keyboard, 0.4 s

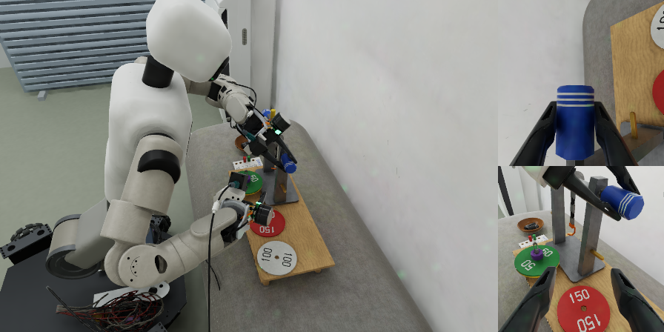R 10 584 576, 39 20 90, 92 -3 -39, 46. L 99 565 655, 69 58 -44, -68 72 -13, 28. Camera 827, 0 66 75, 100 0 0

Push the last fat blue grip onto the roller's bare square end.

L> a1 w4 x5
